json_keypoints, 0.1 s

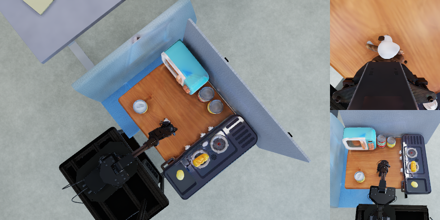R 298 -40 36, 0 0 -100, 79 -61 0, 31. Camera 322 -1 1112, 3 3 -100, 75 -66 0
{"arm": {"points": [298.0, -40.5, 156.1, 277.9, -24.2, 36.1, 318.3, -55.7, 36.0]}}

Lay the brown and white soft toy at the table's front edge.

{"arm": {"points": [277.6, -70.4, 155.8, 257.9, -58.9, 35.9, 297.3, -81.0, 35.8]}}
